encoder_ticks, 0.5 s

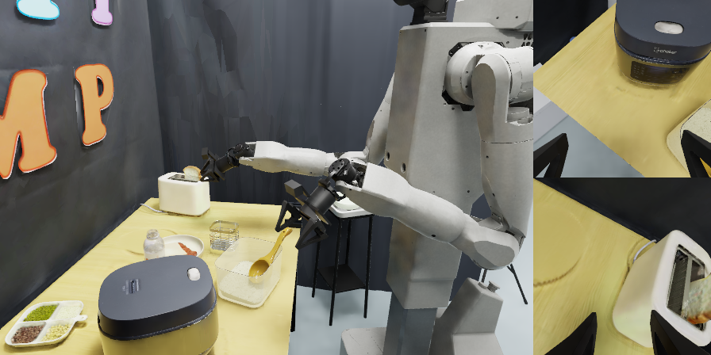R joints -19 -9 -3 78 24 -39 12, 777 -374 234, 83 -22 -52, 2 -90 43, 41. L joints -11 4 -7 -127 40 54 -59, 494 249 293, 70 32 -64, 42 -91 1, 89. Torso joints -195. Base. Head 0 56. Camera 595 1007 725, -6 -94 -34, -100 6 0
1830,1941,2011,2936,2322,1609,2179,41,1925,2094,1971,604,2508,2664,1378,89,-195,0,0,2048,2048,2686

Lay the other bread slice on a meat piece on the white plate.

1823,1979,1903,2928,2266,1616,2133,42,1925,2094,1971,604,2508,2664,1378,89,-195,0,0,2048,2048,2686
